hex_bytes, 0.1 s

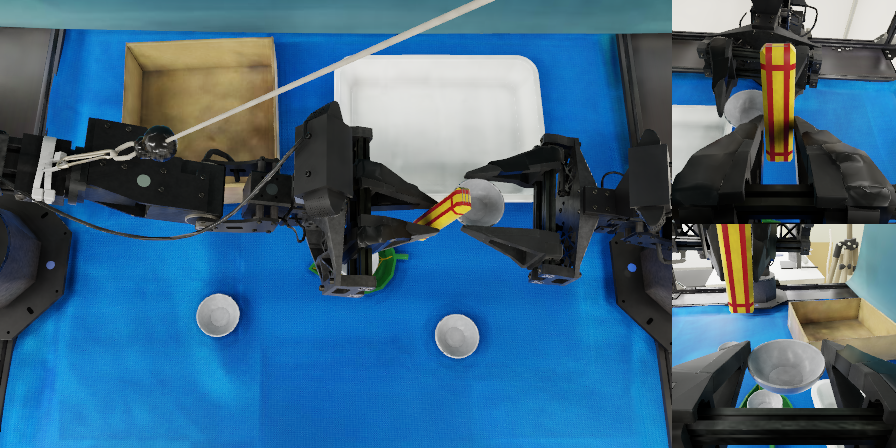R 149 587 197, -99 0 12, 12 1 99, 53. L 86 538 165, 96 29 -1, 0 -4 -100, 21. Camera 798, 0 96 28, 100 0 0

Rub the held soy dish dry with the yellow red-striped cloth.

800800800800800800D2D80B7D8853817864819FFF
